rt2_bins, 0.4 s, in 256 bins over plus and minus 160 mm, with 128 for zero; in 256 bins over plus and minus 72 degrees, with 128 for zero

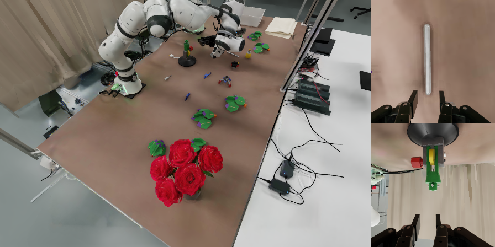R 322 -59 243, -93 29 -24, -29 -96 -2, 28. L 444 267 47, -3 -6 -100, -22 -97 7, 35. Camera 859 -1159 866, -32 51 -80, 86 50 -3

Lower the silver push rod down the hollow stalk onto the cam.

0 128 128 128 128 128 128 173 128 127 120 128 128 128 152
